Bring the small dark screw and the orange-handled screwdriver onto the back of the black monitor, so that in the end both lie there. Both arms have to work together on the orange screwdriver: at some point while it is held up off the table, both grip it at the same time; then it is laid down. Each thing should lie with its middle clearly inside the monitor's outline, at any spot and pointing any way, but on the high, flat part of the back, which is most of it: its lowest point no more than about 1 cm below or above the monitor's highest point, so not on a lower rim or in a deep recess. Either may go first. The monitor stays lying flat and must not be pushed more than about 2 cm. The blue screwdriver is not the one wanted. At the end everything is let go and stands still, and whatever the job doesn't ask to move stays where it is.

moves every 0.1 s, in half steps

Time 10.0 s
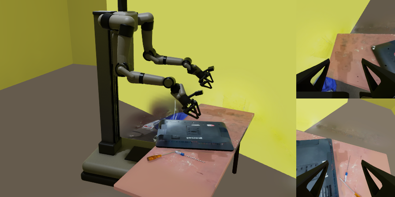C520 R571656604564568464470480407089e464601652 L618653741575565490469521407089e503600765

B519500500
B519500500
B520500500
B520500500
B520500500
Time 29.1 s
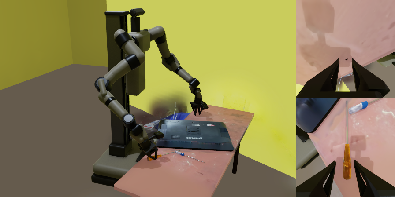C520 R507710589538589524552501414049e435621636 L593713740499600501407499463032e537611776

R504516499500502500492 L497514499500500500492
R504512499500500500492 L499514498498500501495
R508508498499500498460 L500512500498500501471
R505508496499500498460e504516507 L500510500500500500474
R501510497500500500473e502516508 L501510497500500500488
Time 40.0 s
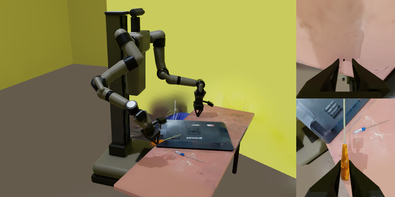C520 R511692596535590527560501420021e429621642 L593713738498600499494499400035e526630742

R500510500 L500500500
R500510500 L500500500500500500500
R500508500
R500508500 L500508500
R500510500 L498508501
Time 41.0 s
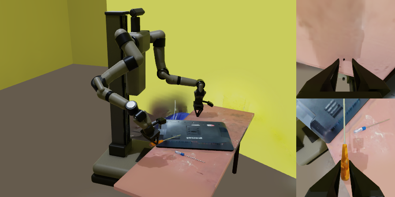C520 R511693596535590527559501419021e429621642 L593713738497600499494499400035e526630742

L507502502499500498489
L508502504499500498489
L508502499499500498485
L504504499500500500492
L504504499498500501495
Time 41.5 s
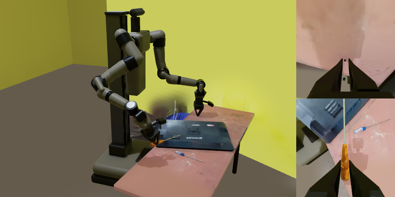C520 R511693596535590527559501419021e429621642 L594713738498600500493500400015e527630742

L502504499
L501504497
L502504499
L504504499
L502504499
L502504499
L502504499
L504502499
L504502499
L504502499
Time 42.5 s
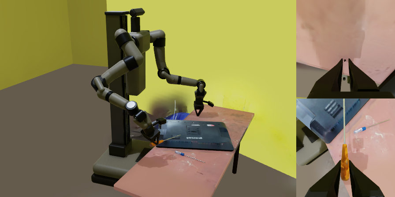C520 R511693596535589527559501420021e429621642 L594713738497600500493500400015e527629742

L504502499497498499485
L504502499499498498485
L503502497
hold
hold
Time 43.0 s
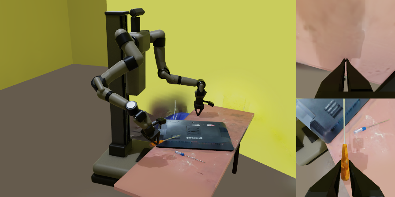C520 R511693596535589527559501420021e429621642 L594713739498600500494500400003e527629742

hold
hold
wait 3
L500474500
L500450500
R503498501 L501430496499504498497
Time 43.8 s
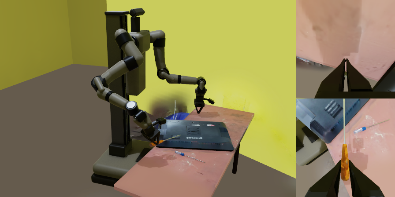C520 R511693596536589527559501420021e429621642 L595707738499600499495499400003e526630743

R504498505e513496513 L495428491498506501497
R504500505500498500490e517488513 L492448501503508501497
R507492517502494499490 L486460494504516501497
R513480521500492500490 L483458468502528499497
R519480527500488500490 L477470449501536502497
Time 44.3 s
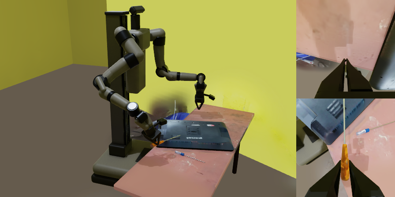C520 R512695600534589529563502422021e432620643 L593698732500600500481500402003e525627749

R521480533500486500490 L478478450501538502497
R521482533498486501490e505492509 L476486447500540500497
R522484537498486501490e507496508 L481486447500540500497
R522484537500486500490 L485484446500540500497
R519488540502486499490 L488482445499540498497e520472510
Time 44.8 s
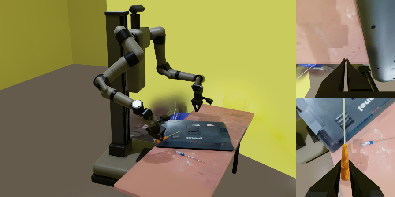C520 R518694608531589532571500429021e433619644 L587697717499600499449499414003e528623753

R519486538500486500490 L483484449499540498497e521470506
R521486537500484500490 L482486451501540497497
R522486537501484502490 L483486449502538499497
R519486534499484503490 L492484448501538497497
R521482533498486501490e511494501 L488486451501540497497
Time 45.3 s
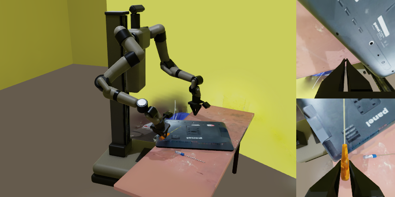C520 R524693617528589536579500439021e434619642 L581697701499600498423498437003e535617753

R519484534498486501490e511494501 L487486452501540497497
R520486536501486502490 L489484453503538497497
R521486539501486502490 L490484449501538497497
R522484535500486500490 L487482439499540498497e538440460
R521484533500486500490 L488480437499540498497e533440453
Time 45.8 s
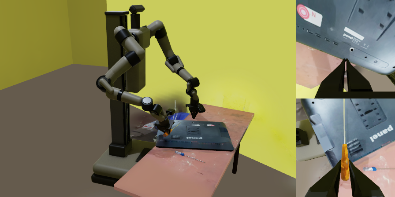C520 R529693627524589540586500448021e437620641 L577697688500600500406500466003e543608747

R519486534499486503490 L487482441500536500497
R523486539499486503490 L487484441499534498497
R528486548498486501490 L487494454501526497497
R531486551498488501490 L491498465499516498497
R521486533500492500490 L494498483500508500497
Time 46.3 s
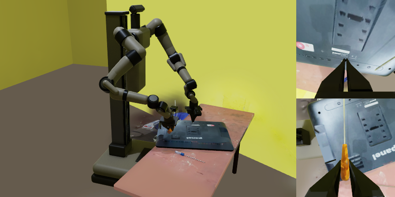C520 R535693639518589542591501459021e441621640 L574698677500600498401500486003e546602737

R521486525500494500490 L496498493
R519488527 L496500495
R521486533500494500490 L496500493
R516488529 L493500492
R513488515 L494498496
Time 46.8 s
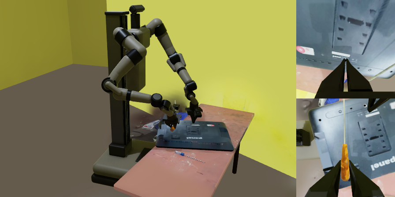C520 R539692644517589542593500463021e444622639 L575699675501600499401501487003e545602734

R511488513501498502490 L495496497
R509488514 L493496498
R509488514 L493498498
R508490512498498501490 L493498498
R506490513 L493498498
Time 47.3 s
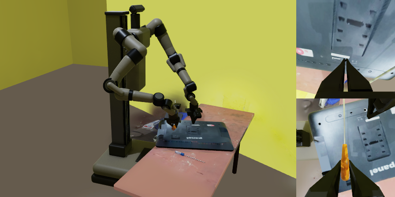C520 R542692648516589542594500465021e446623639 L575700674501600499401501488003e545602733

R508488510 L493496498
R506488506 L496494499
R503488503 L496492501
R500488500e503484495 L496492501
R500488500e503484495 L496492501
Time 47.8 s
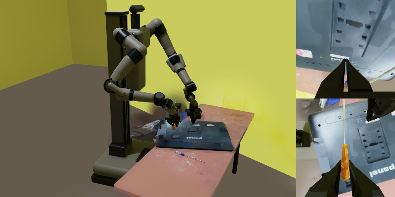C520 R542693649515589542594500465021e447623640 L574700674501600499401501488003e545602732

R501488502 L497492503
R502488499 L496492501
R502488499 L497492503
R500490500 L499492503
R498490501 L501492502
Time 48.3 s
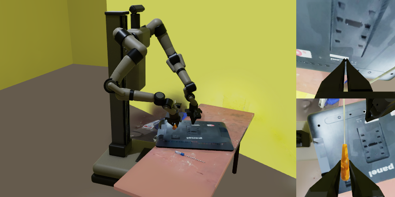C520 R543692649516589542594500465021e447623639 L574701674501600499401501488003e545602732

R498490501 L501492502
R499492503 L501490502
R498492501 L500490500
R498492501 L500490500
R500492500 L500490500
R500492500 L500492500
R500492500 L500490500
R500490500 L500490500
R500490500 L500492500
R500492500 L500492500
R500492500 L500490500
R500490500 L500490500
R500490500 L500490500
R500490500 L500492500
R500490500 L500490500
R500492500 L500490500
R500492500 L500490500500500500514
R500490500 L500490500500500500513
R500490500 L500490500500500500511
R500490500 L500492500
R500490500 L500492500
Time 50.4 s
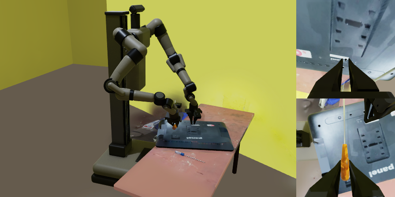C520 R543692649515589542594500465021e447623639 L574701674501600499401501488015e545602734

R500490500 L500490500
R500492500 L498472501498502501500
R500492500 L497452503496504499500
R500490500 L489438510488510502507
R500490500 L490432522482516502507
R500490500 L488442533479520500510
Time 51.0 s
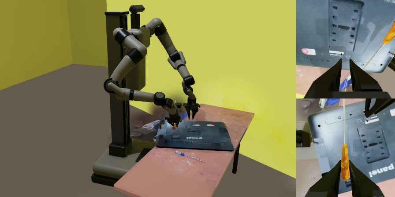C520 R543692649515589542594500465021e447623639 L570690674499599487400499497022e547600746

R500492500 L483452537475522502507
R500492500 L474468536474522504508
R500490500 L472478536474522504505
R500490500 L469486535474522504507
R500490500 L469490535478522505505
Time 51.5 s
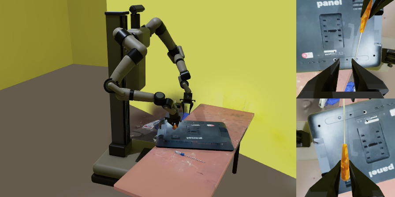C520 R543692649516589542594500465021e447623639 L563685679491593464402497518033e548594766

R500490500 L486492528488514502500
R500490500 L488496521488512502500
R500492500 L487494511485512501500
R500492500 L482498516488512502500
R500490500 L483500518490512501500
